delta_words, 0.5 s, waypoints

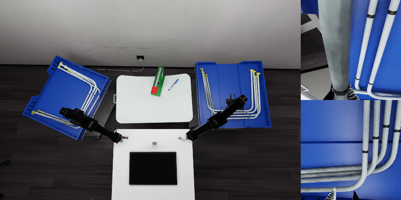R 629 1561 265, 1 99 12, -3 12 -99, 20. L -632 1597 217, 14 95 27, -92 2 40, 13. Camera 1712, -2 98 20, 100 2 0

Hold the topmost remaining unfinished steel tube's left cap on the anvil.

R right 136 down 58 near 21 tipnear 7 ccw 2 tipright 1 open 2 L left 2 up 1 away 4 tipaway 1 close 13
